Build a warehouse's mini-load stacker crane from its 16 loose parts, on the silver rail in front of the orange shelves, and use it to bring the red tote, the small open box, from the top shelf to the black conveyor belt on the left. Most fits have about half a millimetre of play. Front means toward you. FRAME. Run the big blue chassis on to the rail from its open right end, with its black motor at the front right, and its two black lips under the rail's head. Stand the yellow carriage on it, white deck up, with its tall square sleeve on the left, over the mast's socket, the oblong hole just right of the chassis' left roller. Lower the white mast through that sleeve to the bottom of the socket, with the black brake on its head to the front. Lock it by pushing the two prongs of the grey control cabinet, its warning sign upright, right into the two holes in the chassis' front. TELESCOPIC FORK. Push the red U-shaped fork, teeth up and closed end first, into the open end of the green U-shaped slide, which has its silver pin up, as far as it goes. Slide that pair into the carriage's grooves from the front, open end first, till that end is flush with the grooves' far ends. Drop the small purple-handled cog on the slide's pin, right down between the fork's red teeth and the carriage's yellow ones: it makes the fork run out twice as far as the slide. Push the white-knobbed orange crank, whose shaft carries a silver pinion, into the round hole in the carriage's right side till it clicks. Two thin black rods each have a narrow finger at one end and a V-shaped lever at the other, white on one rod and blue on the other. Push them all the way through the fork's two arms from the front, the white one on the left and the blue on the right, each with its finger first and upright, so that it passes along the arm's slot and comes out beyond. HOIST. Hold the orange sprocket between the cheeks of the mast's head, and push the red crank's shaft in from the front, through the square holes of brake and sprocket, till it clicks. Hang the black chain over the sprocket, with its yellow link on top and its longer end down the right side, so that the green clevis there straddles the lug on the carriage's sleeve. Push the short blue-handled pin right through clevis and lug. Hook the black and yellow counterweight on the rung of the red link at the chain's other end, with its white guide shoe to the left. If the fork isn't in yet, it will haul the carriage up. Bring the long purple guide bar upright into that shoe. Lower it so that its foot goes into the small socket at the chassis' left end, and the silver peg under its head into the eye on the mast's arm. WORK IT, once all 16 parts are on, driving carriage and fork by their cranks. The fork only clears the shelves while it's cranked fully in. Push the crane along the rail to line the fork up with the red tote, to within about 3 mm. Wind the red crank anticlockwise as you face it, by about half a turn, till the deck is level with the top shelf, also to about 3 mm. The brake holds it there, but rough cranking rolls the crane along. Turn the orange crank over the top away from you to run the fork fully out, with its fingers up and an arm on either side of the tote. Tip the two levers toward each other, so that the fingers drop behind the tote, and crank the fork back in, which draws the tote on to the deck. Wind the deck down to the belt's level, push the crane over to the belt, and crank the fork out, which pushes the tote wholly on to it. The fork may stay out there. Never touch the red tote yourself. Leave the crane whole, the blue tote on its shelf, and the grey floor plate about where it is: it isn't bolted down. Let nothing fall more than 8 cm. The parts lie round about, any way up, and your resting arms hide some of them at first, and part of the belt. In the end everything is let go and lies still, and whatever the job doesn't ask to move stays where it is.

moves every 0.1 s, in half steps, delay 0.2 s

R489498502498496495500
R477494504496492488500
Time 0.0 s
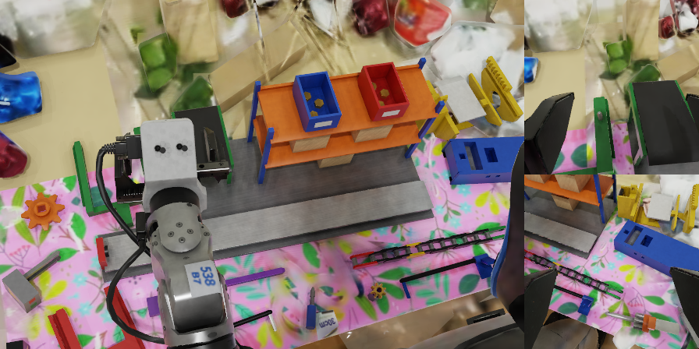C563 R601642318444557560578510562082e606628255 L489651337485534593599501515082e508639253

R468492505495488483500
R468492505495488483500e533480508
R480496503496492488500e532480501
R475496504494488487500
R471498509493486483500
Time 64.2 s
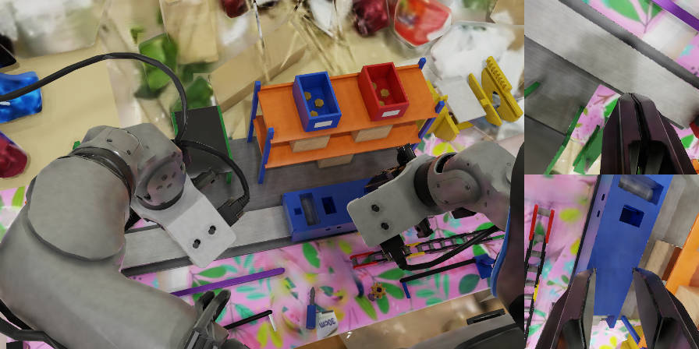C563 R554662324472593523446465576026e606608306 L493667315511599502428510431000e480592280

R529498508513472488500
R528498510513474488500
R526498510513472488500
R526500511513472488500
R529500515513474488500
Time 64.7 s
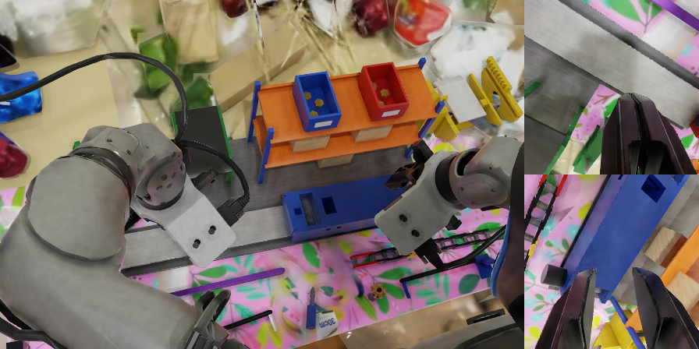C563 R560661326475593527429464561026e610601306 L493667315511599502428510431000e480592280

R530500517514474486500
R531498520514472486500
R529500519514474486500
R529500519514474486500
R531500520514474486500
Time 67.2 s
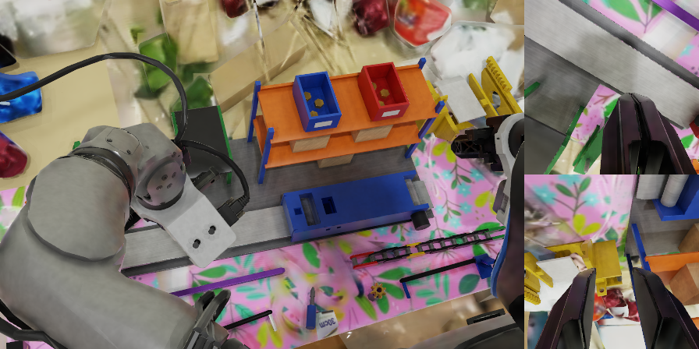C563 R582658344480587545403490476026e617588303 L493667315511599502428510431000e480592280

R520500516505496493500
R518500515504496495500
R516500514504494495500
R517500517505494493500
R517500517505494493500
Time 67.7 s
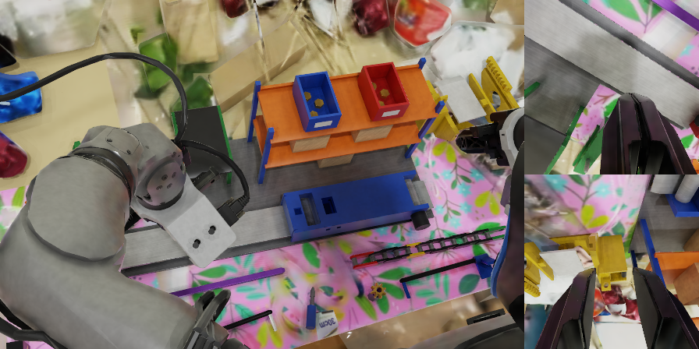C563 R583658346480587546405494471026e616587303 L493667315511599502428510431000e480592280

R517500517505496493500
R518500515505496493500
R518500515505496493500
R516500514504496495500
R513500511
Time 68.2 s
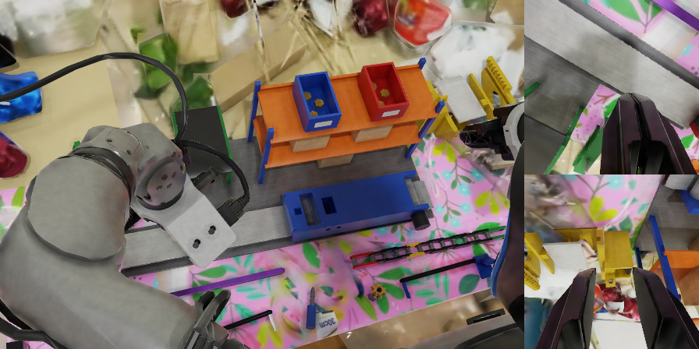C563 R585658348481586547406497466026e616587303 L493667315511599502428510431000e480592280

R512500509
R511500506
R511500506
R511500506
R511500506
R510500508
R511500506
R509500505
R507500505
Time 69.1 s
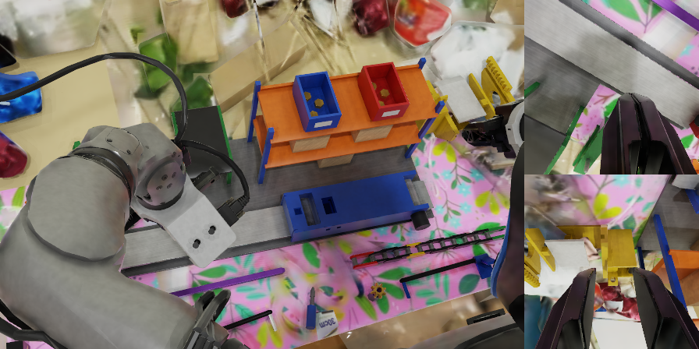C563 R585658349481586547406498465026e616587303 L493667315511599502428510431000e480592280

R507500505
R507500505
R507500505
R507500505
R507500505
R504500501
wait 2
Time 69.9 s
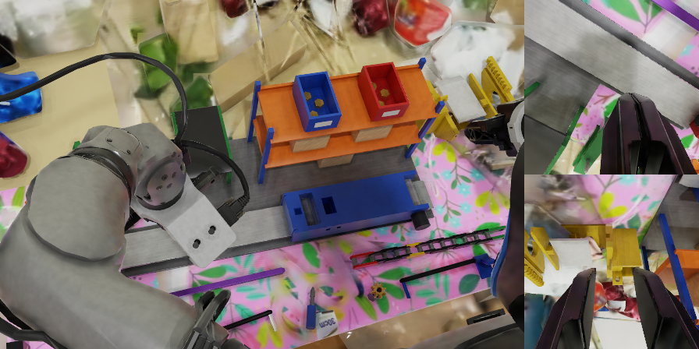C563 R586658350482586548406499465026e616588303 L493667315511599502428510431000e480592280

hold
R498510506
R496522511
R498528516
R503524516501502496500
R503522516
R503520516
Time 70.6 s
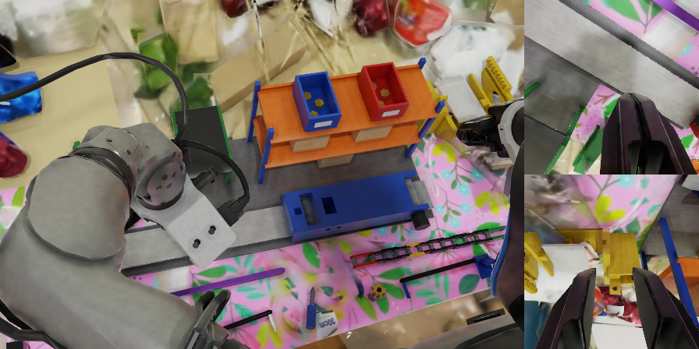C563 R585662351481586547406499465026e614590305 L493667315511599502428510431000e480592280

R503520514
R504518512
R502516511
R503514510
R501514509
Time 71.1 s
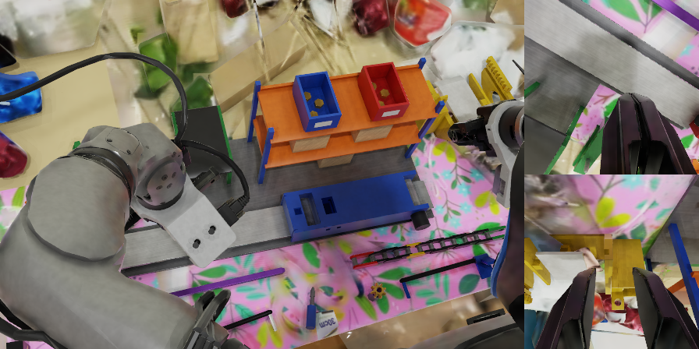C563 R584666354482586548406500465026e611594307 L493667315511599502428510431000e480592280

R504512508
R504512508
R504510508
R502508505
R502506505
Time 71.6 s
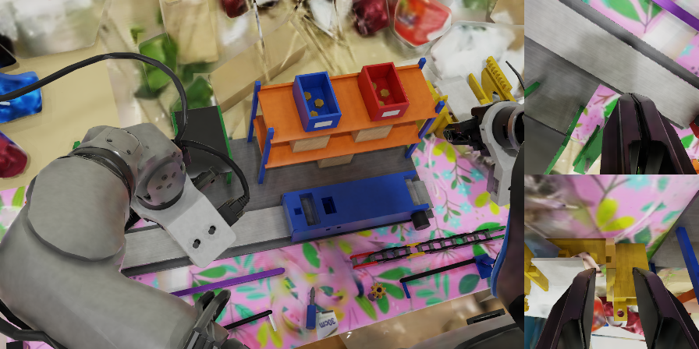C563 R584669355482586548406500465026e610596308 L493667315511599502428510431000e480592280

R502508505
R501510504
R502512505
R502510505
R502508507
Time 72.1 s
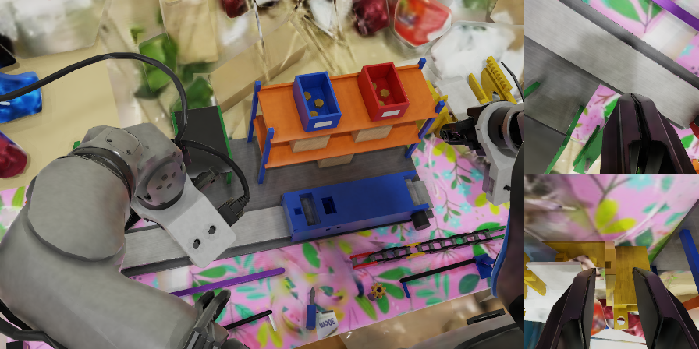C563 R583670356482586548406500465026e608598309 L493667315511599502428510431000e480592280

R502510505
R503508503
R505508504
R502508505
R502506505
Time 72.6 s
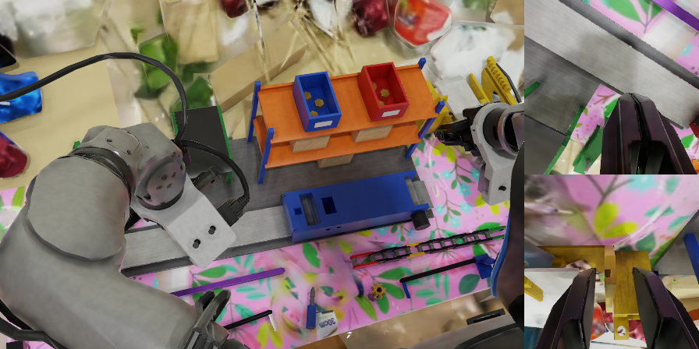C563 R583672357482586548406500465026e607599309 L493667315511599502428510431000e480592280

R505504504
R504502501
hold
hold
hold
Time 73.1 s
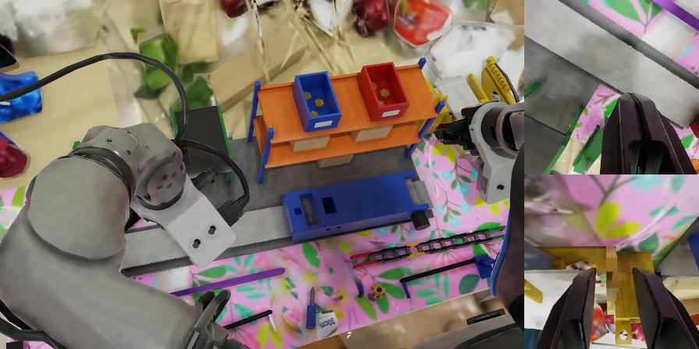C563 R583673358482586548406500465026e606600309 L493667315511599502428510431000e480592280

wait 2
R502500501500500500473
R502500501500500500473
R502500501500500500487
R500500500500500500494
R500500500500500500494
R501500498500500500493
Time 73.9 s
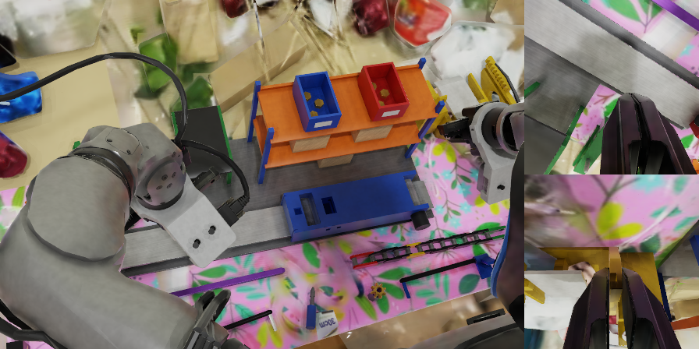C563 R583673358483586548406500465007e607600309 L493667315511599502428510431000e480592280

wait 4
R500490500
R500480500
R499458502
R498436506
R503442497
R509456486
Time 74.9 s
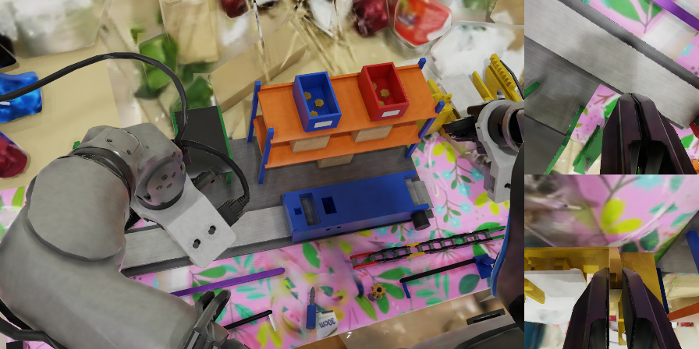C563 R585667357484586548407502465007e609596308 L493667315511599502428510431000e480592280

R516464480501502504493
R518462481
R523446461501506503493
R529432443501508503493
R517424419501510504493
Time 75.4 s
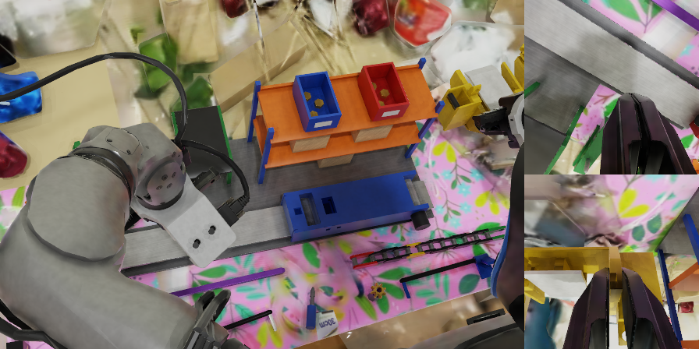C563 R591658352485586548406502466007e616587302 L493667315511599502428510431000e480592280

R494428404500508506493
R472454424499504508493
R462478452500502506493
R462492471
R474492478501506503493
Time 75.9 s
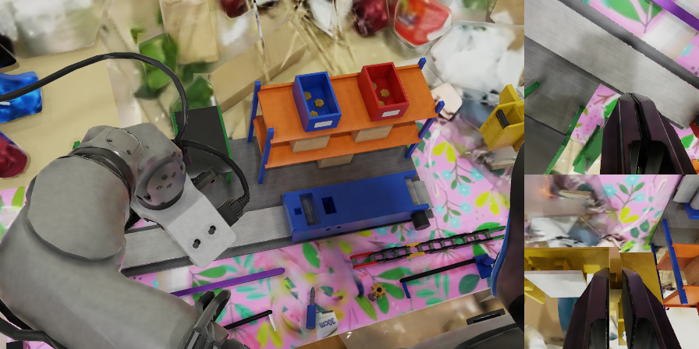C563 R593646336487586549404501472007e623576290 L493667315511599502428510431000e480592280

R477492477501506503493
R475492476501506503493
R475492476502506501493
R482494481
R478498485
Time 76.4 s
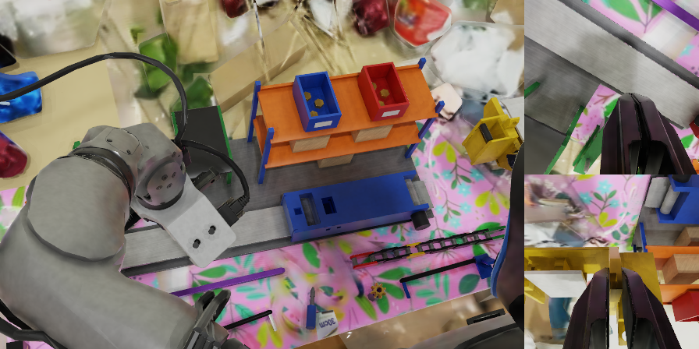C563 R588644331489586550403501475007e623576290 L493667315511599502428510431000e480592280

R473504486
R467506486
R467506486
R467506486
R468506484
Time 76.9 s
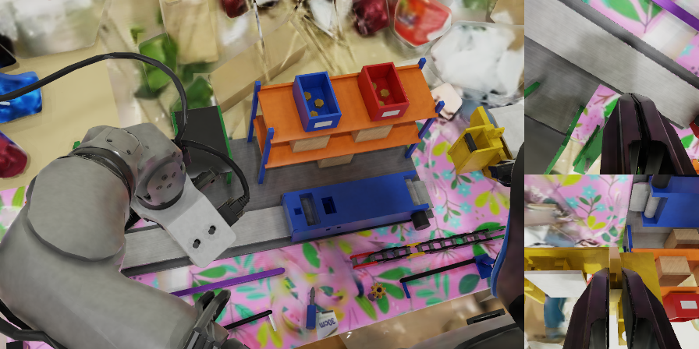C563 R583645328489585551403502476007e622578293 L493667315511599502428510431000e480592280

R469504485499502502493
R475502487
R472504490
R469508491
R465508490
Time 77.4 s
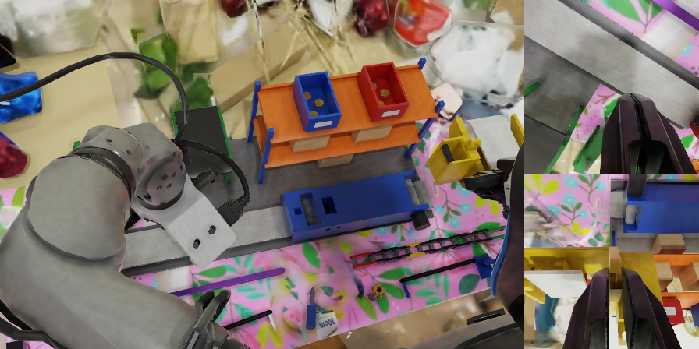C563 R577647325490586550403501478007e620583298 L493667315511599502428510431000e480592280

R469506493
R469506493e486542516
R470506494e489540513
R473504499
R469500504
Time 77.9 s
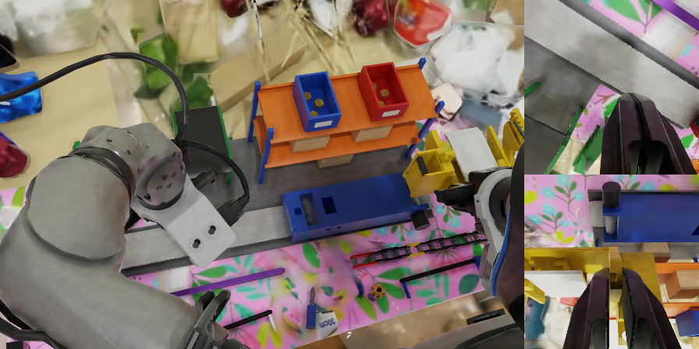C563 R570650322490587548402501478007e616591302 L493667315511599502428510431000e480592280

R468506499
R467508497
R467508497
R479506499
R481506499
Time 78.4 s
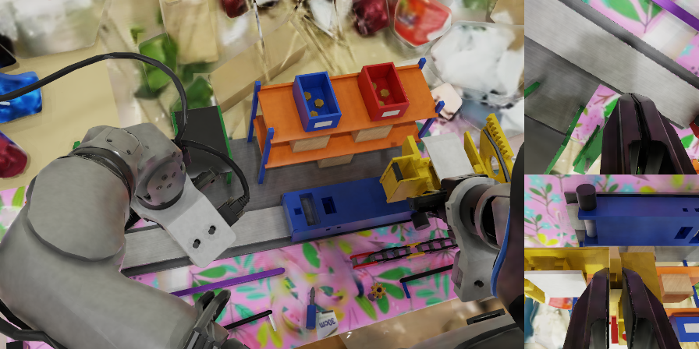C563 R563652321489586549403501477007e612598306 L493667315511599502428510431000e480592280

R475508499
R465510496
R470508500
R474508501
R478506501
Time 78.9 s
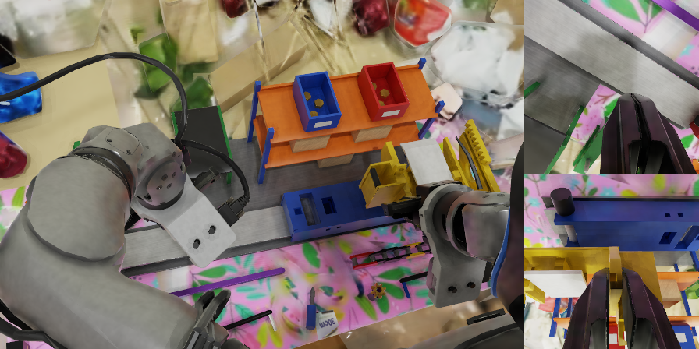C563 R558654320489586549403501477007e607603308 L493667315511599502428510431000e480592280

R478506501
R478504501
R478504501
R480504501
R480502501
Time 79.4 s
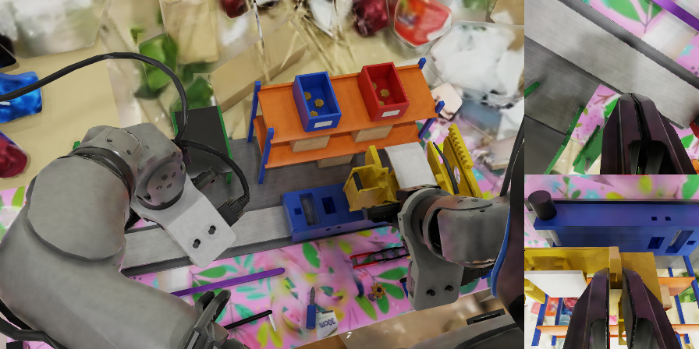C563 R554656320490586549403501478007e602606309 L493667315511599502428510431000e480592280

R485500501e481496510
R487500502e483492513
R486502497
R488506493
R487504495
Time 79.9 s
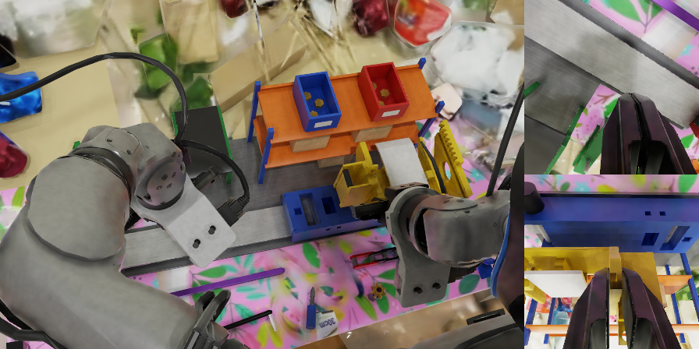C563 R552657321490585551403502478007e599607310 L493667315511599502428510431000e480592280

R484504496
R482502498
R484502498
R485502499
R486500497e481492510
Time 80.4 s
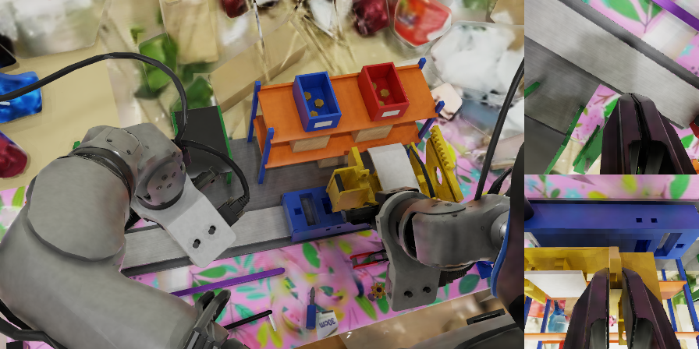C563 R550659321490586551403502478007e597608311 L493667315511599502428510431000e480592280

R491502497e484490509
R493508495
R496512492
R493506495
R493502495
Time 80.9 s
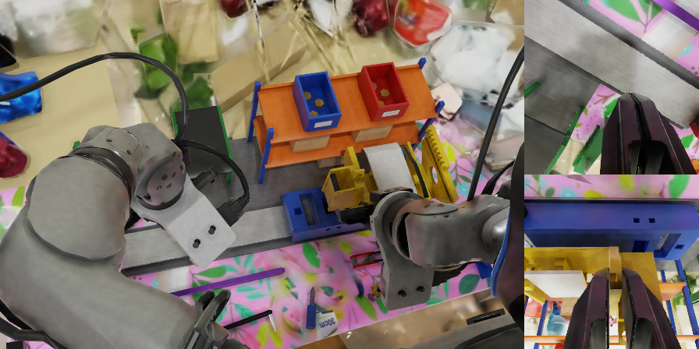C563 R549660321491586551402502478007e595607312 L493667315511599502428510431000e480592280

R493500495
R493498495
R493498495
R493498495
R493498495
R493498495
R493498495
R493498495
R493498495
R494498498
R496498499
